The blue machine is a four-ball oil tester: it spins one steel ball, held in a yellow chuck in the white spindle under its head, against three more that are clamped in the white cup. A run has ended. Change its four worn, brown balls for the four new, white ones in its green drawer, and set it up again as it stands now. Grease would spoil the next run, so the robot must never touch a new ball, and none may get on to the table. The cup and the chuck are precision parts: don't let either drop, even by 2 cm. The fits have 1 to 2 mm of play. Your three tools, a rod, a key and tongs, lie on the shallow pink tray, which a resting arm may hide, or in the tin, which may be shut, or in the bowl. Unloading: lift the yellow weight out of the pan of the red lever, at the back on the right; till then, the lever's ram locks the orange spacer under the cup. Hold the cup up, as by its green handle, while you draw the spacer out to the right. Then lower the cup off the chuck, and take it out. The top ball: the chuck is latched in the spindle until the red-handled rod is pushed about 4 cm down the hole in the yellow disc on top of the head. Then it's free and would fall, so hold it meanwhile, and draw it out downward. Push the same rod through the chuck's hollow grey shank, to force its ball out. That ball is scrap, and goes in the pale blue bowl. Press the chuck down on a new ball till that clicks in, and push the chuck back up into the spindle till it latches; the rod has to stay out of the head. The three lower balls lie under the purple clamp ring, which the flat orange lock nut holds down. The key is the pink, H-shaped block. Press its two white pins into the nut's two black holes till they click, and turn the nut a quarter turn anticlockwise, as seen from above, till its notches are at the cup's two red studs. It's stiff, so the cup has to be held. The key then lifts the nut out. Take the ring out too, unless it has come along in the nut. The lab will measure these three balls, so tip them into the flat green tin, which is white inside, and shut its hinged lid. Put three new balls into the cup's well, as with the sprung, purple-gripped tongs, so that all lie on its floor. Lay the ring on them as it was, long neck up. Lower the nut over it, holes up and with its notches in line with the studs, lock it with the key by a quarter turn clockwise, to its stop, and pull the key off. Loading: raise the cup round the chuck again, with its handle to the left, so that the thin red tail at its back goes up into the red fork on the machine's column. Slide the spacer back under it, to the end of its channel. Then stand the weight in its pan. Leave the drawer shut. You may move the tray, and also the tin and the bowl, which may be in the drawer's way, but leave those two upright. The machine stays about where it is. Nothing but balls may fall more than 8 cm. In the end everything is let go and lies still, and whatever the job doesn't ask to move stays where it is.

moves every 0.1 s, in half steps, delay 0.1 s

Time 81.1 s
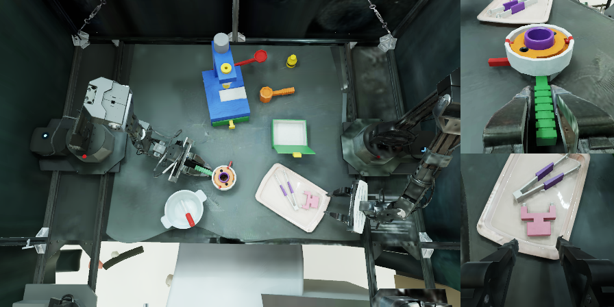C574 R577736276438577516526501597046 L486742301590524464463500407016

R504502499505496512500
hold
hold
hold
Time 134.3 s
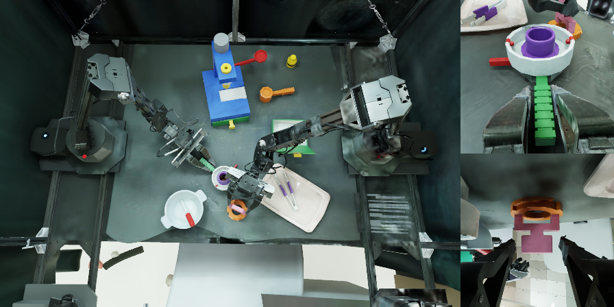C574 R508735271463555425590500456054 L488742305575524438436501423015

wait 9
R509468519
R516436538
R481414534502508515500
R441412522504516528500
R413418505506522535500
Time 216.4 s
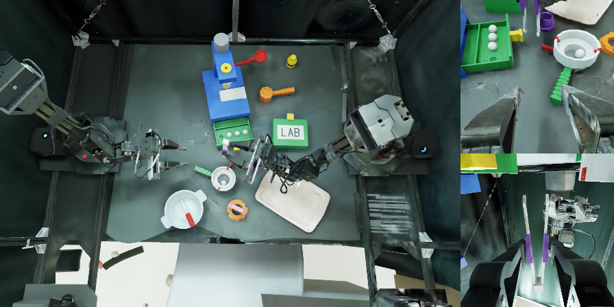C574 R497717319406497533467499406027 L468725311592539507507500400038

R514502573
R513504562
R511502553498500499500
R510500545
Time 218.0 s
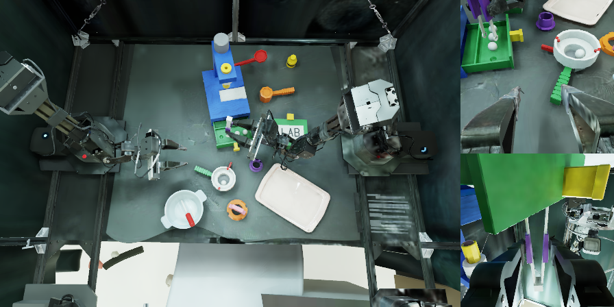C574 R499722335406497533467498406027 L468725311592539507507500400038

R503508505
R503508505
R501506502
R501504502
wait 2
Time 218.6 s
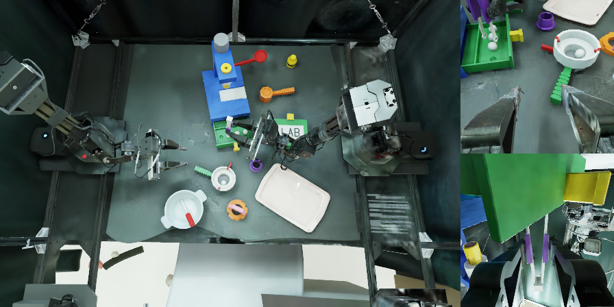C574 R500722335406497534467498406027 L468725311592539507507500400038

hold
R500508500
R500516500501500498500
R498514499
R498512499
R496512499
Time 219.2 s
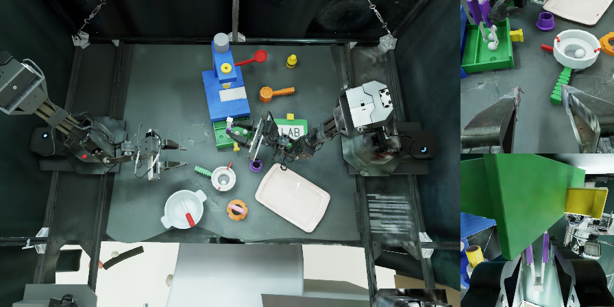C574 R500725336406498534466499406027 L468725311592539507507500400038

R497510497
R496510499
R497510497
R497508497
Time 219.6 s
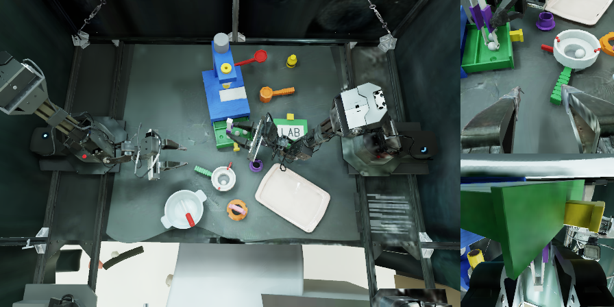C574 R500728336406498534466499406027 L468725311592539507507500400038

R497502497
hold
R497498497
R497500497
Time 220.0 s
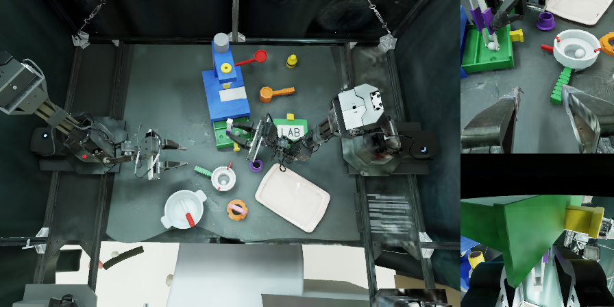C574 R500728336406498534466499406026 L468725311592539507507500400038

hold
hold
R497500497
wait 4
R498498499
R497500497
hold
hold
hold
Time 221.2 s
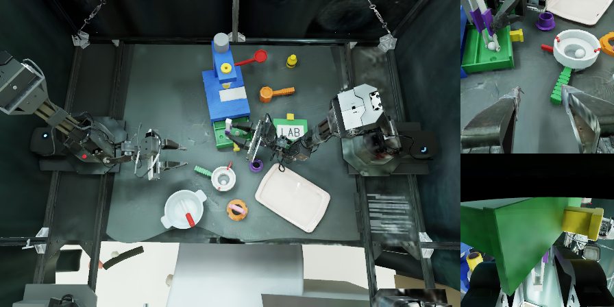C574 R499728336406498534466498406026 L468725311592539507507500400038

hold
R500498500502498501489
R500500500502500501489
R499498502502500501492
R500500500500500500493
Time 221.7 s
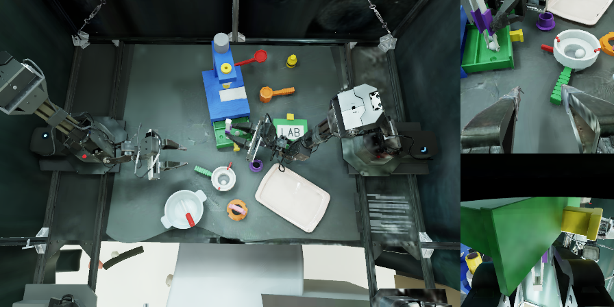C574 R499728335406498533467498406024 L468725311592539507507500400038

R499498502500500500493
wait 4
R500470500
R500440500
R495406482499500510490
R490390464499500516490
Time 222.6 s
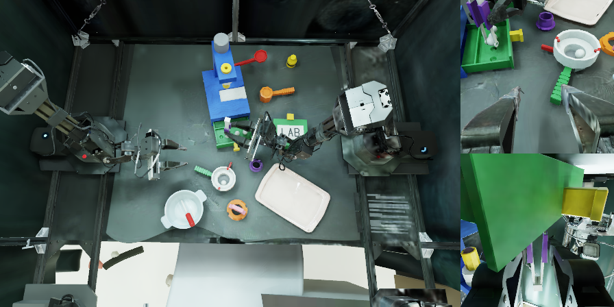C574 R498720336406497534466498406024 L468725311592539507507500400038

R485392431498500520490
R481392409497500522490
R482428401495498515490
R488466402494498507490
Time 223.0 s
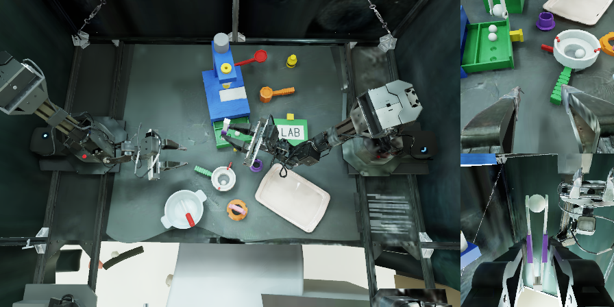C574 R496705323407488534466495406024 L468725311592539507507500400038

R491490412
R493494439498500501490
R496520444500498494490
R497536453501500490490
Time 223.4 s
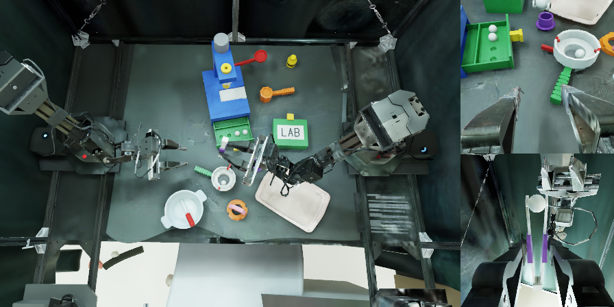C574 R495705311407489534466494406024 L468725311592539507507500400038

R499544448501500490490
R499538448502498492490
R499524460
R499520475501498496490
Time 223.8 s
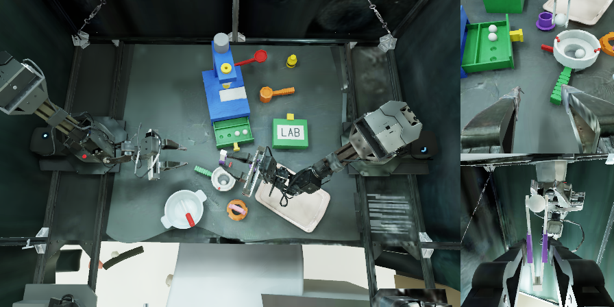C574 R495712304406495534466497406024 L468725311592539507507500400038

R498518480
R499520483
R499520483
R499514483500498500490
